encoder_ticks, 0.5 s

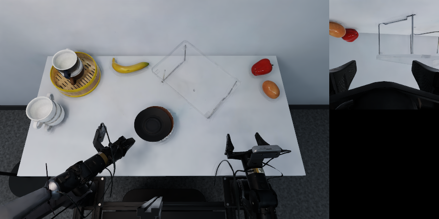R joints 1 1 3 2 19 -5, 180 -292 144, 95 2 -31, -4 100 -4, 100. L joints -43 53 -3 8 -15 -96, 173 130 106, 59 -58 -56, -40 39 -83, 0. Camera -6 -1 881, 37 0 -93, 0 -100 0
2064,2058,2078,2071,2262,1996,100,1559,2652,2016,2135,1881,951,0

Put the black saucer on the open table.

2064,2058,2078,2071,2262,1996,100,1535,2797,2025,2037,1704,1037,24
